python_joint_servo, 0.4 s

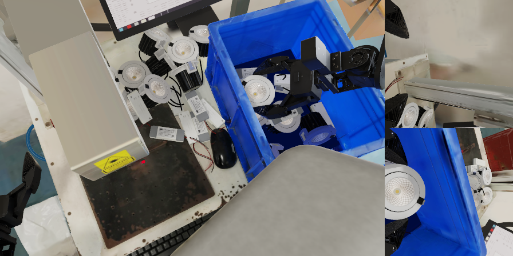R joints 100 -87 -72 -125 -55 10 18, 385 -231 119, 43 62 -66, 84 -54 5, 88. L joints 15 7 27 -128 6 37 -37, 481 339 151, 93 -25 -28, -25 -97 2, 92. Camera 157 41 817, 28 -14 -95, -44 -90 0
right.servo_j([1.753, -1.522, -1.261, -2.186, -0.955, 0.178, 0.307])
right.gripper.move(0.088)
left.servo_j([0.259, 0.118, 0.475, -2.228, 0.110, 0.647, -0.639])
left.gripper.move(0.092)

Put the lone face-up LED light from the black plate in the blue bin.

right.servo_j([1.751, -1.523, -1.262, -2.187, -0.956, 0.183, 0.308])
right.gripper.move(0.092)
